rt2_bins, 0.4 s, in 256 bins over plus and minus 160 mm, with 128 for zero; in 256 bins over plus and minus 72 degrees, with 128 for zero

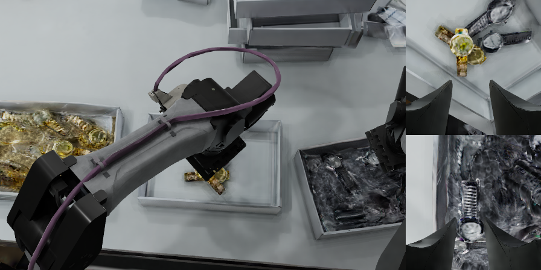R 355 -325 71, 22 -32 -92, -92 -38 -9, 34. L 294 -4 96, 23 16 -96, 75 -66 7, 45. Camera -2 -16 861, 42 5 -91, 11 -99 0

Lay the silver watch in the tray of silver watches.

0 129 124 108 128 128 127 171 127 129 126 128 129 128 125
